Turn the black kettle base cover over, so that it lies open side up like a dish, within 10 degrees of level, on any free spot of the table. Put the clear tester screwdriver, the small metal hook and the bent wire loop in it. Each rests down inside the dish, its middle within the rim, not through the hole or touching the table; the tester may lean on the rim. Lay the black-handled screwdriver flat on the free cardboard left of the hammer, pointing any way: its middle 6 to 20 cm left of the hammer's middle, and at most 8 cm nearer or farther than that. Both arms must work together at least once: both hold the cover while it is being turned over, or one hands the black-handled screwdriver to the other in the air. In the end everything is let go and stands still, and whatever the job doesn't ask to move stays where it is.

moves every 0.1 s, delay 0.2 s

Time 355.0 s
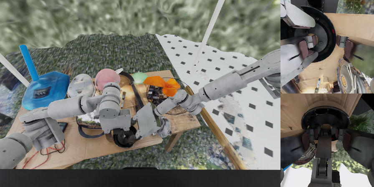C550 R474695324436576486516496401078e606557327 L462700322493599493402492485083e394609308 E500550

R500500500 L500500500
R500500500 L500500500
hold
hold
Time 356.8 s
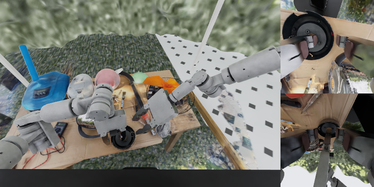C550 R495675333441580487531508405080e617533322 L457700319495600492405493471083e388612306 E500550

R518495521523464491506 L498492498500498500500
R517496521521463491510 L502488500
R516494520518464491508 L503485501
R512495516513473493500 L503480501
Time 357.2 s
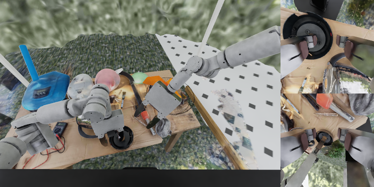C550 R505673342460591490581530450095e605521319 L454697317495600492407492465083e386612305 E500550

R508497511509480495500 L502475501
R504499506505489498500 L502479501
R500499502 L502485501
L501492501
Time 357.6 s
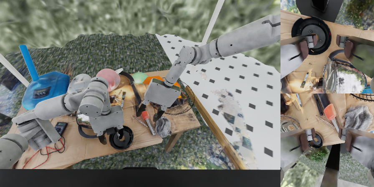C550 R509672347470595493594529483099e598518317 L455689317495600492407493465083e388610308 E500550

L500497501
hold
hold
hold
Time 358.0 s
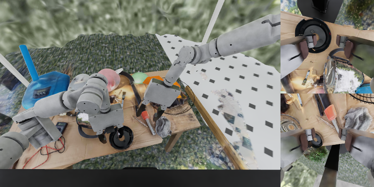C550 R509672347470595493594529483099e598518317 L455686318495600492407493465083e388607309 E500550

R499500501500501500500 L500493502498500499500
R498500501501502500500 L499485503496501498500
R495502503502505500500 L497468508493502495500
R492503504502508500500 L497454512491503493500
R490504505503511500500 L489450516492501493500
R488504507504513501500 L482450516493500493500e476464513
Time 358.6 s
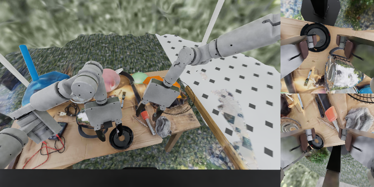C550 R507672349469595497593529478099e597517317 L455676319500599483405495469083e386603312 E500550

R488505506504513501500 L469458516495496495500e465468508
R487505506504514502500 L457465518498493498500
R486505507504514502500 L450471515499492499500
R487506507504514502500 L448474513500491500500
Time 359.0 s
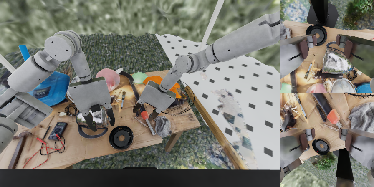C550 R502674352468594509586533461099e590513314 L445657325509596474406500467083e375590316 E500550

R487506506504513503500 L445480511500491501500e454481488
R488506505504512503500 L444484509501491501500e452481484
R491507504503510502500 L440489507502490501500
R493508503503508502500 L440494504502490501500
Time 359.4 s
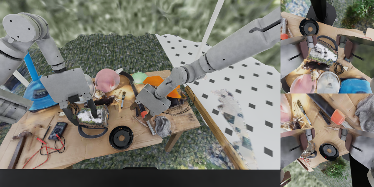C550 R496677356467592522574539446100e580511311 L422647330512596475411500455083e358584311 E500550

R496508502502505501500 L440497502502490501500
R498509500 L439498501502490501500e456489468
R499509501 L438498500502490502500e457485465
R500509501 L437498501502489502500
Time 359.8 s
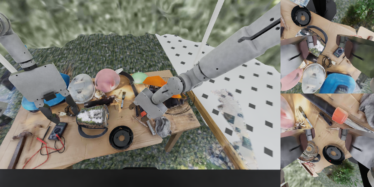C550 R493680357468590528568543440100e572512309 L393645331515597480419500441083e338581299 E500550

R500509500 L442499501501490501500
R500509500 L446498500501491501500
R500506500 L463499499501494501500e482490478
R500504500 L478499500501496500500e488491485
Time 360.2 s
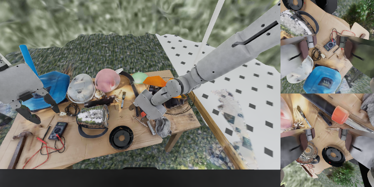C550 R493684357468590528568543440100e571515310 L368644332515598485428500430083e325578286 E500550

L489499500
L498500500
hold
hold
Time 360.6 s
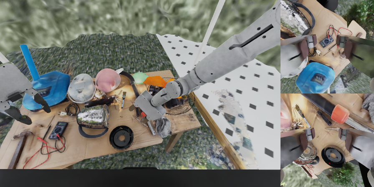C550 R493685357468590528568543440100e571516311 L362644331515598486431501428083e321576281 E500550

R500504501
R499508502
R499512502
R499515502
R499512500
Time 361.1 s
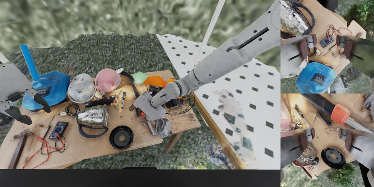C550 R493687358468590528567543440100e571518311 L362644331515598486431501428083e321576281 E500550

R499507499
R500505500
R500504500
R500502500
